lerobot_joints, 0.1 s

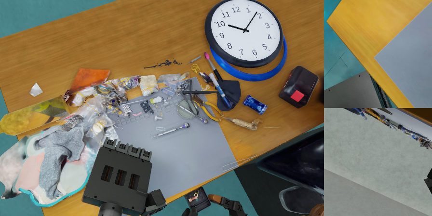R joints 121 -95 59 56 94 -49 -25, 397 -35 -5, 91 38 16, 41 -87 -29, 49, tips -92 -72 150, -116 -136 143, -77 -139 150, -37 -91 43, -18 -109 36. L joints -142 -69 -23 95 8 -74 111, 469 152 16, -30 4 -95, 91 33 -27, 33, tips -96 78 145, -92 106 137, -68 125 141, -37 90 42, -19 109 35. Camera 444 150 760, 29 -12 -95, -10 -99 10
{"right_j1.pos": 121.5, "right_j2.pos": -94.6, "right_j3.pos": 58.5, "right_j4.pos": 56.2, "right_j5.pos": 93.8, "right_j6.pos": -48.8, "right_j7.pos": -24.7, "right_grip.pos": 32, "right_thumb_x.pos": -92.0, "right_thumb_y.pos": -72.4, "right_thumb_z.pos": 149.9, "right_index_x.pos": -116.0, "right_index_y.pos": -136.2, "right_index_z.pos": 143.3, "right_middle_x.pos": -76.6, "right_middle_y.pos": -139.0, "right_middle_z.pos": 150.2, "right_ring_x.pos": -37.3, "right_ring_y.pos": -90.5, "right_ring_z.pos": 42.8, "right_little_x.pos": -18.3, "right_little_y.pos": -108.8, "right_little_z.pos": 35.8, "left_j1.pos": -142.0, "left_j2.pos": -69.3, "left_j3.pos": -22.6, "left_j4.pos": 95.2, "left_j5.pos": 7.9, "left_j6.pos": -74.3, "left_j7.pos": 111.1, "left_grip.pos": 22, "left_thumb_x.pos": -95.7, "left_thumb_y.pos": 77.8, "left_thumb_z.pos": 145.3, "left_index_x.pos": -92.2, "left_index_y.pos": 106.3, "left_index_z.pos": 137.1, "left_middle_x.pos": -68.1, "left_middle_y.pos": 125.2, "left_middle_z.pos": 140.8, "left_ring_x.pos": -36.9, "left_ring_y.pos": 90.5, "left_ring_z.pos": 42.1, "left_little_x.pos": -18.6, "left_little_y.pos": 109.4, "left_little_z.pos": 34.6}

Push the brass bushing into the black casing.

{"right_j1.pos": 121.5, "right_j2.pos": -94.6, "right_j3.pos": 58.5, "right_j4.pos": 56.2, "right_j5.pos": 93.8, "right_j6.pos": -48.8, "right_j7.pos": -24.7, "right_grip.pos": 32, "right_thumb_x.pos": -91.9, "right_thumb_y.pos": -72.0, "right_thumb_z.pos": 150.2, "right_index_x.pos": -116.1, "right_index_y.pos": -136.4, "right_index_z.pos": 143.5, "right_middle_x.pos": -76.0, "right_middle_y.pos": -138.2, "right_middle_z.pos": 150.2, "right_ring_x.pos": -37.7, "right_ring_y.pos": -90.8, "right_ring_z.pos": 42.3, "right_little_x.pos": -18.5, "right_little_y.pos": -108.9, "right_little_z.pos": 35.5, "left_j1.pos": -142.0, "left_j2.pos": -70.7, "left_j3.pos": -22.8, "left_j4.pos": 94.1, "left_j5.pos": 8.2, "left_j6.pos": -74.5, "left_j7.pos": 111.5, "left_grip.pos": 22, "left_thumb_x.pos": -95.3, "left_thumb_y.pos": 78.4, "left_thumb_z.pos": 144.7, "left_index_x.pos": -91.7, "left_index_y.pos": 105.8, "left_index_z.pos": 137.1, "left_middle_x.pos": -67.9, "left_middle_y.pos": 125.3, "left_middle_z.pos": 141.8, "left_ring_x.pos": -36.8, "left_ring_y.pos": 90.5, "left_ring_z.pos": 42.6, "left_little_x.pos": -18.7, "left_little_y.pos": 109.6, "left_little_z.pos": 34.6}
